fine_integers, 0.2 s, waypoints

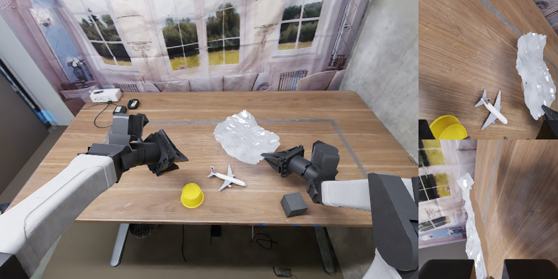R 459 -164 100, 81 51 -29, -24 -15 -96, 3. L 385 112 160, 61 -45 -66, 19 -72 67, 40. Camera 23 15 645, 69 2 -73, 1 -100 -2
45934,-16370,9977,-16796,9317,-6980,252,38520,11233,15984,23384,5321,7116,4046

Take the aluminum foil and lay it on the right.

45739,-20416,10170,-16704,9451,-7494,0,36805,11649,14354,25015,2902,7992,7362
